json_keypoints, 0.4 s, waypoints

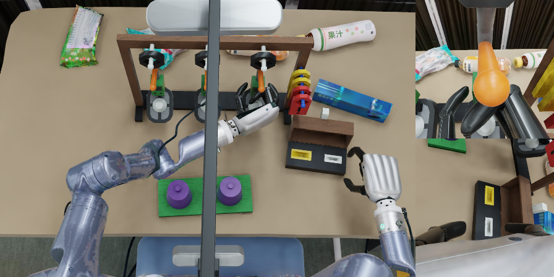R 322 -326 131, 40 54 -74, 90 -9 42, 49, tips -13 87 137, -25 123 153, -27 73 96, -43 81 86, -57 79 69. L 515 -112 168, 89 -5 -45, -5 -100 1, 49, tips 23 81 130, 44 120 146, 37 72 86, 53 78 76, 67 77 62. Camera -72 0 1278, 38 0 -93, 1 -100 0
{"right": {"points": [274.3, -390.4, 220.3, 291.0, -322.6, 116.7, 353.6, -328.6, 146.1], "thumb": [-12.7, 86.9, 136.8], "index": [-24.8, 122.9, 152.7], "middle": [-26.9, 72.7, 96.3], "ring": [-43.3, 80.7, 86.1], "little": [-56.7, 78.9, 69.4]}, "left": {"points": [407.9, -106.8, 222.5, 513.2, -146.8, 168.6, 516.5, -77.9, 168.2], "thumb": [22.9, 81.2, 130.2], "index": [44.2, 120.2, 146.5], "middle": [37.3, 72.0, 85.6], "ring": [53.1, 78.4, 76.5], "little": [66.7, 76.7, 62.2]}}

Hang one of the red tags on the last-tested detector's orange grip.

{"right": {"points": [274.2, -390.3, 220.2, 289.0, -322.3, 115.7, 355.6, -328.8, 147.0], "thumb": [-12.5, 87.3, 136.4], "index": [-24.8, 122.0, 152.6], "middle": [-26.9, 72.7, 96.2]}, "left": {"points": [309.9, -115.5, 253.3, 410.2, -170.0, 200.6, 418.9, -95.7, 193.9], "thumb": [23.1, 80.7, 130.8], "index": [44.2, 121.1, 146.7]}}
